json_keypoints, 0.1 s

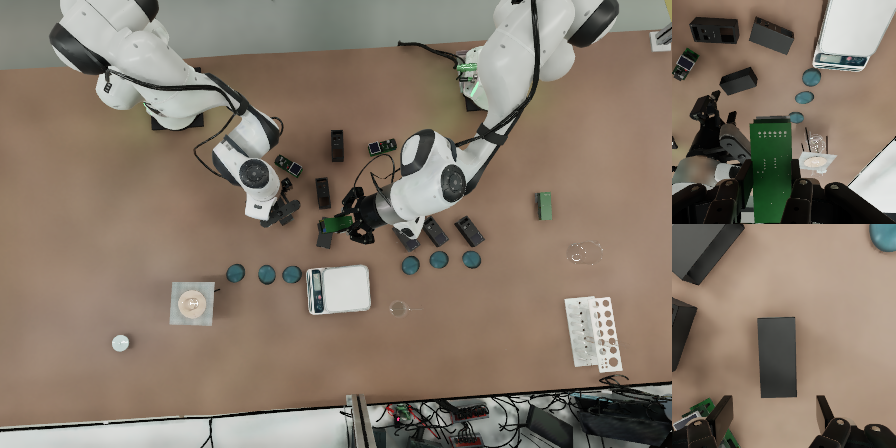R 338 -211 104, 0 -1 -100, 46 -89 1, 74. L 459 -13 383, 9 -60 -79, 99 15 1, 34. Camera 584 -39 1525, -11 1 -99, 7 100 0
{"right": {"points": [338.6, -209.9, 224.2, 316.9, -169.4, 103.8, 360.1, -253.3, 104.7]}, "left": {"points": [447.5, 60.0, 477.7, 485.8, -8.5, 382.9, 432.1, -16.5, 382.6]}}

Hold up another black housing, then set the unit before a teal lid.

{"right": {"points": [356.2, -201.7, 196.6, 334.4, -160.6, 76.4, 377.7, -244.2, 76.9]}, "left": {"points": [447.5, 60.1, 477.6, 468.7, -11.0, 382.7, 448.9, -14.0, 382.6]}}
